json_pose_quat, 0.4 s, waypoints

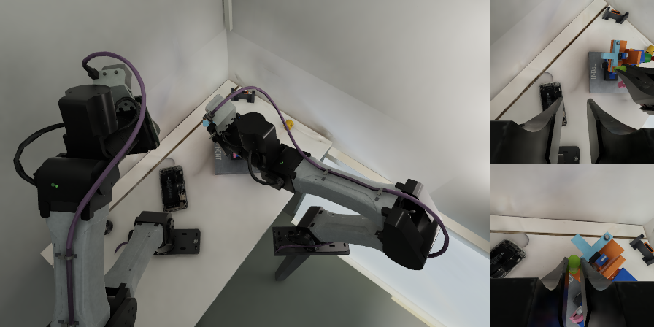R 241 57 209, 69 69 -23, 72 -66 19, 12. L 164 182 325, 85 -9 -51, 0 -99 17, 26. Camera -192 -8 837, 47 -2 -88, -2 -100 1
{"right": {"position": [0.241, 0.057, 0.209], "rotation": [0.179, -0.692, -0.369, -0.594], "gripper": 0.012}, "left": {"position": [0.164, 0.182, 0.325], "rotation": [0.074, 0.869, 0.043, 0.487], "gripper": 0.026}}

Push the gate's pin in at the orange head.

{"right": {"position": [0.240, 0.055, 0.208], "rotation": [0.181, -0.688, -0.366, -0.600], "gripper": 0.000}, "left": {"rotation": [0.074, 0.869, 0.043, 0.488], "gripper": 0.027}}
